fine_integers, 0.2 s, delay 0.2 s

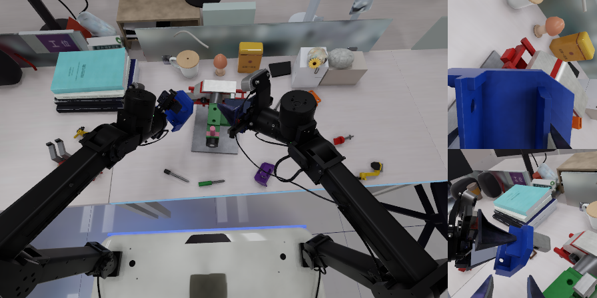R 346 -50 324, 58 78 -23, 68 -62 -38, 27. L 396 98 228, 72 -28 -63, 37 -62 69, 56. Camera 32 -29 793, 39 -3 -92, -4 -100 1
34602,-4975,32431,-19334,-5246,-12412,2681,39576,9801,22814,22489,8733,8428,5602

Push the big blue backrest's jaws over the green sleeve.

34601,-4967,32543,-19293,-5231,-12420,2544,38671,6199,27760,20365,9194,8663,1446
